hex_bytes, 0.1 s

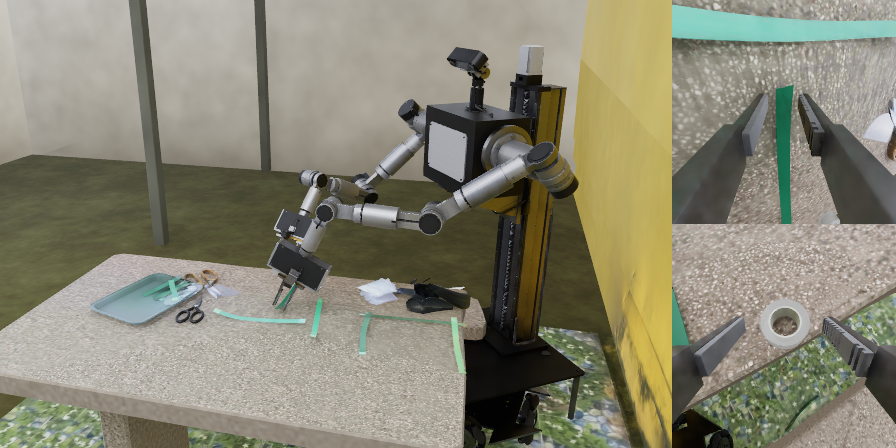R -180 825 1881, -42 79 -44, -72 0 69, 64. L -157 823 1595, -42 91 5, -87 -42 26, 25. Camera 851, 0 34 94, 100 0 0

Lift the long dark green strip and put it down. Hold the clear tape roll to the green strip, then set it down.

8017FC8158008008004C18147F880C800806805BE1
